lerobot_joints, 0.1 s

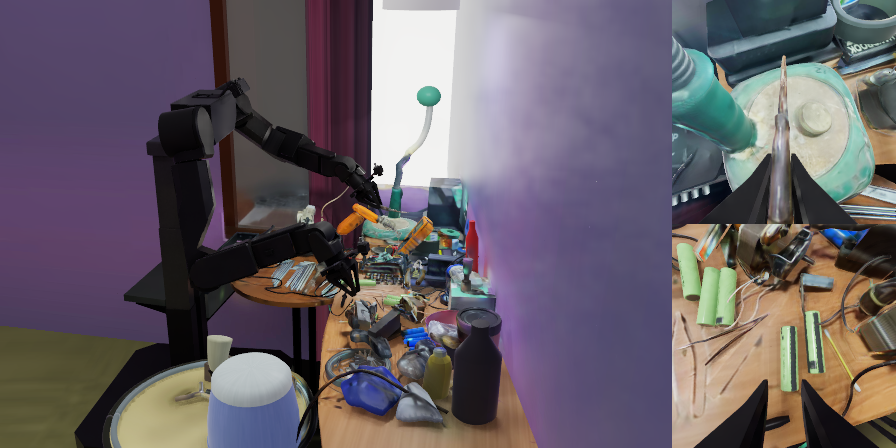R joints -11 14 11 -100 -6 -29 76, 450 -274 58, 54 -17 -82, -30 -95 1, 25. L joints 29 -52 -49 101 51 19 -43, 485 289 109, 68 -14 -72, -31 -94 -11, 15. Camera 570 -1825 810, -10 93 -34, 99 11 0
{"right_j1.pos": -10.5, "right_j2.pos": 13.7, "right_j3.pos": 10.6, "right_j4.pos": -99.7, "right_j5.pos": -5.5, "right_j6.pos": -28.9, "right_j7.pos": 75.6, "right_grip.pos": 25, "left_j1.pos": 29.4, "left_j2.pos": -52.2, "left_j3.pos": -48.7, "left_j4.pos": 101.2, "left_j5.pos": 50.8, "left_j6.pos": 19.4, "left_j7.pos": -43.0, "left_grip.pos": 15}

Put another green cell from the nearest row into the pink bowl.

{"right_j1.pos": -10.6, "right_j2.pos": 13.9, "right_j3.pos": 10.5, "right_j4.pos": -99.4, "right_j5.pos": -5.6, "right_j6.pos": -28.9, "right_j7.pos": 76.1, "right_grip.pos": 25, "left_j1.pos": 29.3, "left_j2.pos": -52.2, "left_j3.pos": -48.5, "left_j4.pos": 100.9, "left_j5.pos": 51.2, "left_j6.pos": 19.1, "left_j7.pos": -42.8, "left_grip.pos": 0}
